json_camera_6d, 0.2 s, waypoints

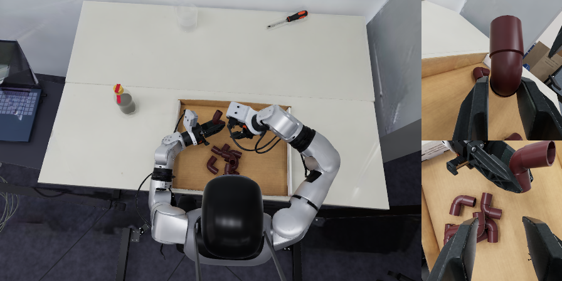R 74 -32 897, -55 16 82, 34 -85 40, 38. L 30 -53 956, 90 -40 14, 36 54 -76, 22. Camera 1003, 2 -32 -95
{"right": {"position": [0.074, -0.032, 0.897], "rotation": [-0.766, -0.495, -0.410, 0.339, -0.853, 0.396], "gripper": 0.038}, "left": {"position": [0.030, -0.053, 0.956], "rotation": [-0.230, -0.737, -0.636, 0.360, 0.543, -0.759], "gripper": 0.022}}

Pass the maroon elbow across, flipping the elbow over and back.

{"right": {"position": [0.074, -0.032, 0.897], "rotation": [-0.765, -0.495, -0.411, 0.341, -0.854, 0.394], "gripper": 0.038}, "left": {"position": [0.033, -0.053, 0.950], "rotation": [0.085, -0.133, -0.987, 0.413, 0.907, -0.087], "gripper": 0.010}}
